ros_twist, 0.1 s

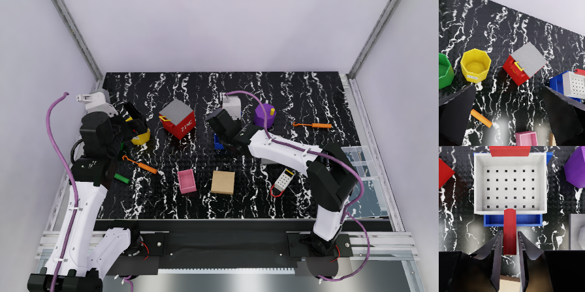R 358 -10 129, 78 6 -63, 8 -100 1, 14. L 309 291 281, 95 2 -32, 12 -94 31, 86. Camera -176 11 952, 51 1 -86, 0 -100 -1

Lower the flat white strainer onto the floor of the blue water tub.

right_twist: {linear: {x: 0.000, y: 0.000, z: 0.000}, angular: {x: 0.00, y: 0.00, z: 0.00}}
right_gripper: {position: 0.000}
left_twist: {linear: {x: 0.000, y: 0.000, z: 0.000}, angular: {x: 0.00, y: 0.00, z: 0.00}}
left_gripper: {position: 0.086}
